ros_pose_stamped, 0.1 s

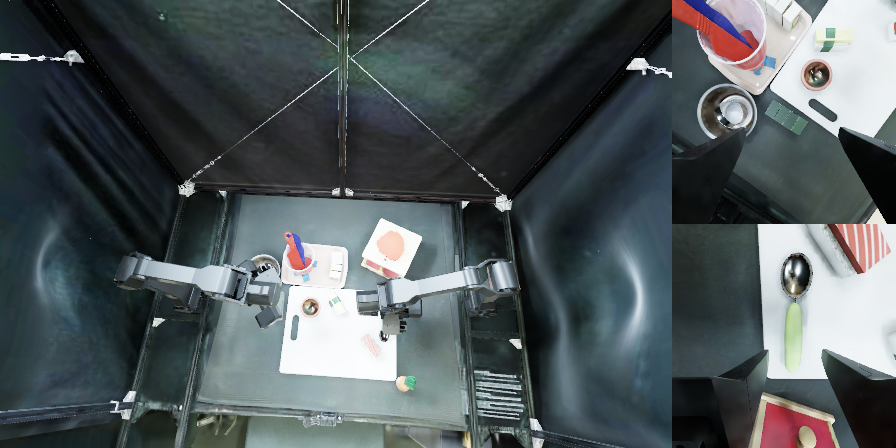R -24 -168 70, 1 0 -100, 4 100 0, 48. L -9 187 190, 15 -24 -96, -85 -53 0, 86. Camera -242 -27 1243, 40 2 -92, 2 -100 -1
right_pose: {position: {x: -0.0243, y: -0.1681, z: 0.0702}, orientation: {x: 0.019, y: 1.000, z: -0.002, w: 0.003}}
right_gripper: {position: 0.0483}
left_pose: {position: {x: -0.0086, y: 0.1870, z: 0.1897}, orientation: {x: 0.865, y: -0.480, z: 0.129, w: 0.070}}
left_gripper: {position: 0.0860}

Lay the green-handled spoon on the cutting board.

right_pose: {position: {x: -0.0240, y: -0.1678, z: 0.0722}, orientation: {x: 0.021, y: 1.000, z: -0.002, w: 0.002}}
right_gripper: {position: 0.0484}
left_pose: {position: {x: -0.0088, y: 0.1868, z: 0.1898}, orientation: {x: 0.865, y: -0.480, z: 0.128, w: 0.070}}
left_gripper: {position: 0.0859}
